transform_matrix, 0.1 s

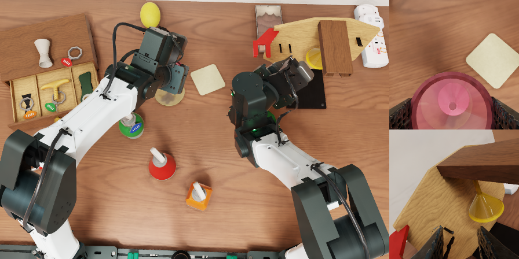R 436 -236 202, 76 -63 -12, -63 -70 -34, 29. L 458 43 120, 56 -21 -80, -35 -94 1, 64. Camera 47 -26 869, 32 1 -95, 3 -100 0
right matrix: -0.134 -0.630 0.765 0.436 -0.331 -0.699 -0.634 -0.236 0.934 -0.338 -0.115 0.202; gripper: 0.029
left matrix: 0.752 -0.351 0.558 0.458 -0.278 -0.936 -0.213 0.043 0.598 0.005 -0.802 0.120; gripper: 0.064

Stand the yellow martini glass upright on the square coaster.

right matrix: -0.025 -0.742 0.670 0.442 -0.085 -0.666 -0.741 -0.259 0.996 -0.075 -0.046 0.180; gripper: 0.030
left matrix: 0.773 -0.327 0.544 0.455 -0.268 -0.945 -0.186 0.054 0.575 -0.002 -0.818 0.106; gripper: 0.022
